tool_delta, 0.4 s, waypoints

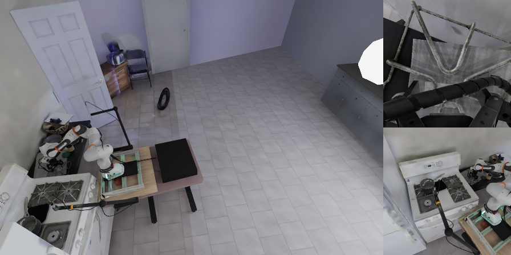R -1479 1898 1265, 13 97 -22, -86 0 -50, 88. Camera 1767, 0 70 71, 100 0 0

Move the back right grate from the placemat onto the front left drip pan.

R499502506500499501499
